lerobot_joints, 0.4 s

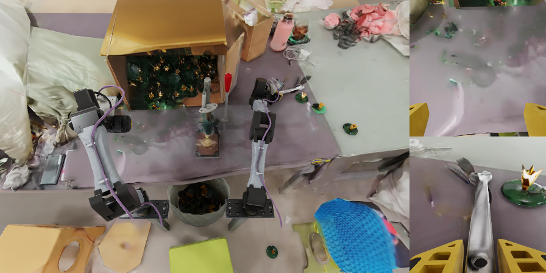R joints -10 166 133 6 52 21, 641 -468 32, 42 -86 -28, -90 -44 2, 24. L joints 24 72 84 -73 12 21, 269 312 285, 52 0 -85, 1 -100 0, 75. Camera -192 -19 1002, 49 -2 -87, -1 -100 1
{"right_j1.pos": -9.5, "right_j2.pos": 165.6, "right_j3.pos": 132.7, "right_j4.pos": 6.2, "right_j5.pos": 51.7, "right_j6.pos": 20.5, "right_grip.pos": 25, "left_j1.pos": 24.4, "left_j2.pos": 72.3, "left_j3.pos": 84.1, "left_j4.pos": -73.0, "left_j5.pos": 12.2, "left_j6.pos": 20.8, "left_grip.pos": 81}

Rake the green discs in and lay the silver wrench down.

{"right_j1.pos": -9.4, "right_j2.pos": 166.3, "right_j3.pos": 133.2, "right_j4.pos": 6.8, "right_j5.pos": 52.7, "right_j6.pos": 20.1, "right_grip.pos": 0, "left_j1.pos": 24.4, "left_j2.pos": 72.3, "left_j3.pos": 84.1, "left_j4.pos": -73.0, "left_j5.pos": 12.2, "left_j6.pos": 20.8, "left_grip.pos": 81}
